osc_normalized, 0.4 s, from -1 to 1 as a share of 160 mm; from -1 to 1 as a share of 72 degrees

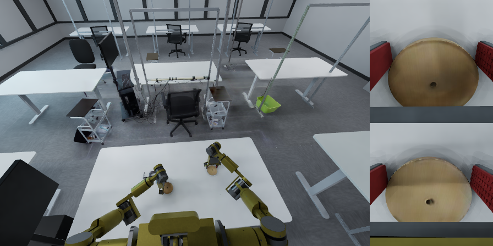R 578 -312 4, 0 0 -100, 1 -100 0, 83. L 430 120 2, 1 0 -100, 98 -21 1, 81. Camera -55 -27 1261, 70 -5 -72, -7 -100 0

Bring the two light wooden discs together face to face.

[-0.023, 0.015, 0.108, -0.002, 0.000, -0.003, -0.91, -0.019, -0.040, 0.101, -0.002, 0.003, 0.003, -0.82]
